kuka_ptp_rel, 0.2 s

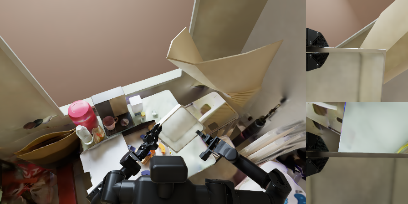R joints -17 -84 42 -121 50 -1 17, 475 -256 291, 70 39 -60, 18 71 68, 10. L joints 7 28 -30 -127 -17 17 5, 475 34 362, 90 -44 -3, -38 -74 -55, 10. Camera -106 42 1516, 56 4 -83, 7 -100 0

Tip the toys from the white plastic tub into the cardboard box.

R: PTP_REL {A1 -0.77, A2 -0.56, A3 -0.45, A4 0.46, A5 -3.15, A6 -1.99, A7 2.97}
R: GRIP(0.0)
L: PTP_REL {A1 -1.63, A2 -1.03, A3 -0.10, A4 -0.62, A5 1.93, A6 3.89, A7 -3.40}
L: GRIP(0.0)
